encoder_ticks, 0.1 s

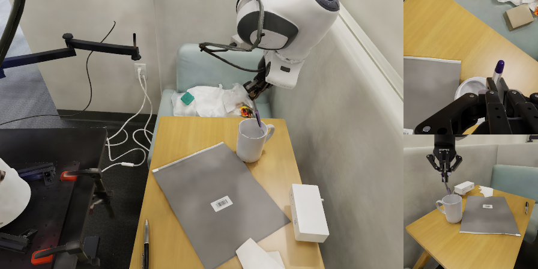R joints 25 37 -13 -90 35 119 53, 634 251 228, -17 38 -91, 87 49 4, 8. Camera 435 -380 713, 5 70 -71, 100 -8 0
2331,2469,1896,1023,2451,3399,2651,8

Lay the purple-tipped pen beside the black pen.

2356,2391,1871,930,2343,3384,2568,0
